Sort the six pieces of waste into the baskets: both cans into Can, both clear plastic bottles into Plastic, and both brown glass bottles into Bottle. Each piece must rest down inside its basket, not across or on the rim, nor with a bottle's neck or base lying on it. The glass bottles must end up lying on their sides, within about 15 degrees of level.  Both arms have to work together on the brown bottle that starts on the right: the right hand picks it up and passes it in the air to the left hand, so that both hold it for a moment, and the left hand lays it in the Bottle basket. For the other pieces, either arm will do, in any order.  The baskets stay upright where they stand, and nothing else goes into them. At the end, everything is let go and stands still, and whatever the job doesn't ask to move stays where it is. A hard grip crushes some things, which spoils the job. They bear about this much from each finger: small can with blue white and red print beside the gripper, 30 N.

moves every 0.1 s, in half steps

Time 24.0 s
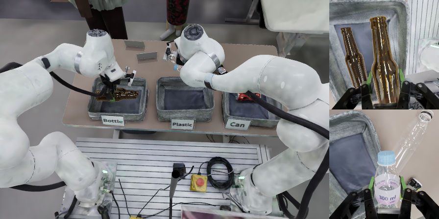C564 R529722414503597526522474594054e602626310 L440731384499598479497479402054e393626295

R476510423510458494490
R484506449508468496490
R488506461506478496490
R497500482504488498490
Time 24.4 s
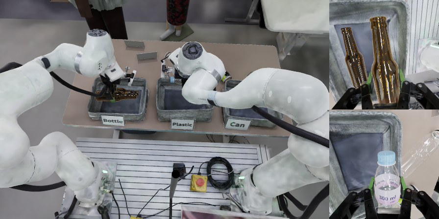C564 R526724403500595530500470595054e605625303 L440731384499598479497479402054e393626295

R500498494
hold
hold
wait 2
R500526500 L496528506512502499490
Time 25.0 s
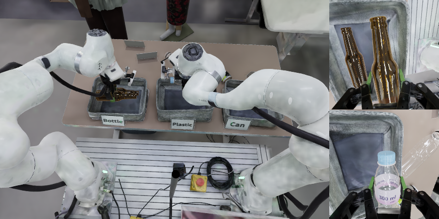C564 R526724403500595531499469595054e605625303 L440732384499598480497480402054e394626295

R502552500 L492556510524504499490
R500578502 L494584502520502499490
R498582504 L498588496508500500490
R498582502 L502572504
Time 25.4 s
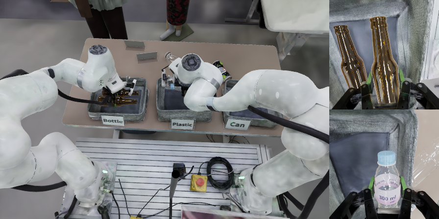C564 R526740402500595531499469595054e601626308 L439747384499599489496489401054e395625295

R498582502 L502556506
R500566504 L502534500
R500550504 L500524500
R500530502 L502518500500500498514
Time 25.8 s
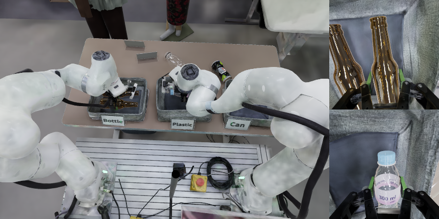C564 R526753403500595531499469595054e598628315 L439754385499599489495489401054e398625300

R498524500 L504512500500500498512
R498514502500500500514 L502506500500500500512
R498510502500500500512 L502502500500500500505
R498504502500500500512 L502470504
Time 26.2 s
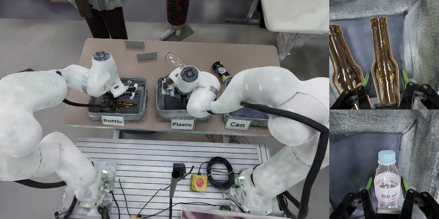C564 R526755403500595531499469595064e597629316 L439755385499599489495489401066e398625300

R498504502 L502436506
R498474492 L500392504
R497444484 L496374498
R501404478 L496390498
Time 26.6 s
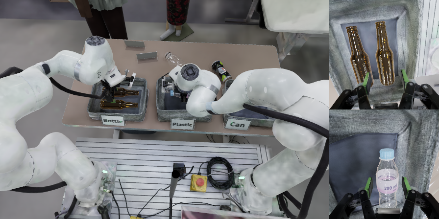C564 R526747401500595532499468595066e599627312 L440733386500599489495489401066e392626292

R503388480 L498416496
R501400518492518502521 L500466498
R496418552486536507521 L500492498
R492458594480546507517 L500508498
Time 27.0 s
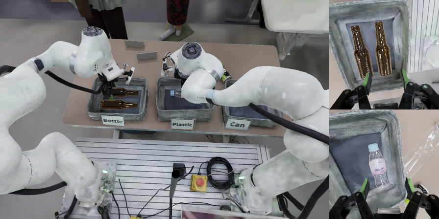C564 R527727407501597526518474595083e602626308 L439725386499599489495489401066e390627289

R491484609480548507508 L500506500
R487502615480548507500
R485502613480550507500
R489510609480550507500
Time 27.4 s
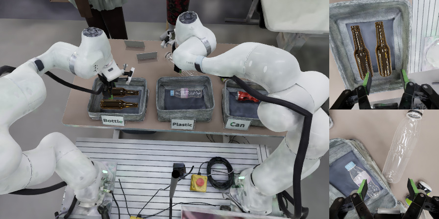C564 R526728431503599511554489584087e593635329 L439725386499599489495489401066e390627289

R487522609480548507500
R490546581484540507500
R491560557486534505500
R493554522492518502500
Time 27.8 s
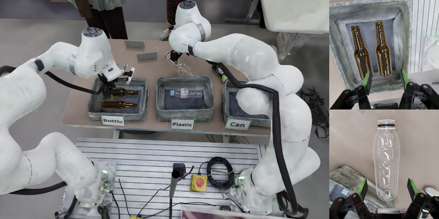C564 R525738446500600500575500566087e587649345 L440725386499599489496489401066e390627289

R494540508
R496516498
R496504498
hold
